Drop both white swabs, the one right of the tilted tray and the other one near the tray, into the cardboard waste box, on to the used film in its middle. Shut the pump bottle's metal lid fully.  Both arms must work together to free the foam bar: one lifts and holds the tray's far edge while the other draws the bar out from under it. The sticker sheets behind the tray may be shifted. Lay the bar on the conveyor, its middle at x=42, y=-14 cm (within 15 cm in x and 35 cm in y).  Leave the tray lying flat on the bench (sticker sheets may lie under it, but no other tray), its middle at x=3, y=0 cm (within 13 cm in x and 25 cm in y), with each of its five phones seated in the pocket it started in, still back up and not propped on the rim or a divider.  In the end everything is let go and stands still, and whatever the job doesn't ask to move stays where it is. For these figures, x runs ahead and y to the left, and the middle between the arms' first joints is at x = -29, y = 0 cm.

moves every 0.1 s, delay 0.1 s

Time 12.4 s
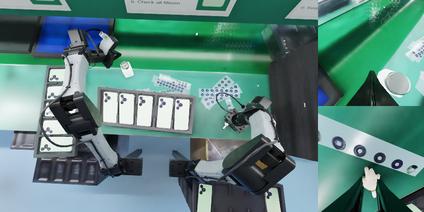C578 R591692265500600498564499423024 L452665346562563546564493423000

R497504500 L503485510506502497500
R497504500 L503486509506502497500
R496504500 L504490506504502497500
R497504500 L503497503501502498500
R497504500 L502500502
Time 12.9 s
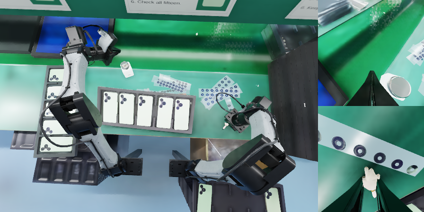C578 R591692265500600498564499423024 L452661349563560549563497422000

R497504500 L502503499
R497504500 L501503498
R497504500 L501502498
R497504500 L501502498
R497504500
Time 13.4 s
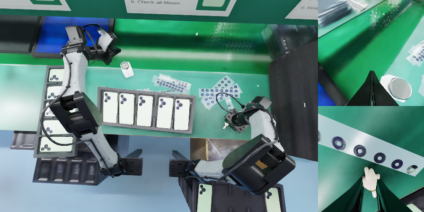C578 R591692265500600498564499423024 L452661349565559549562496422000

R497504500
R497504500
R497504500 L503498492
R497504500 L507495484
R497504500 L510492475501500500500
R497504500 L511478474504500501500
R497504500 L510468479506500501500
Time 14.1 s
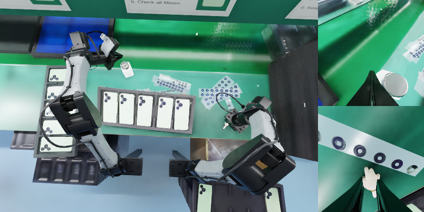C578 R591692265500600498564499423024 L454666344565561545562492422000

R497504500 L508469483506499501500
R497504500 L508479484505499501500
R496504500 L507487483
R496504500 L506488485
R497504500 L505489489
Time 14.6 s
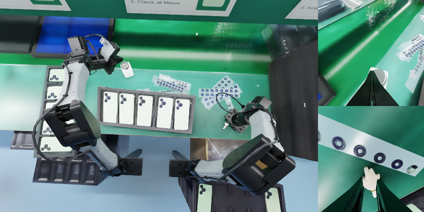C578 R591692265500600498564499423024 L455662338565559548562495422000

R497504500 L504489492
R497504500 L504491493
R497504500 L504492493
R497504500 L504490494
R496504500 L503487495
